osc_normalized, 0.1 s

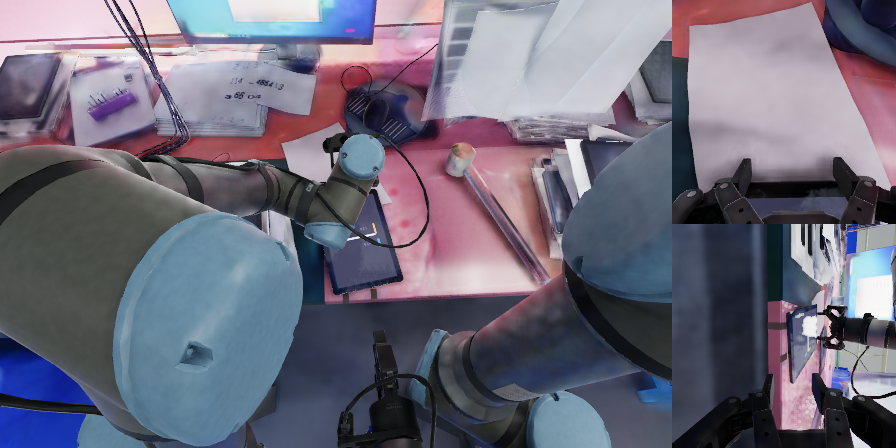R 134 -72 61, 90 9 -42, 42 5 91, 45. L 505 -3 9, 36 9 -93, 22 -97 -1, 88. Camera 66 -1 750, 42 2 -91, 1 -100 -2

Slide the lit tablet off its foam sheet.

[0.000, 0.000, 0.000, 0.000, 0.000, 0.000, -0.02, -0.059, -0.022, 0.001, 0.000, 0.001, -0.009, -1.00]
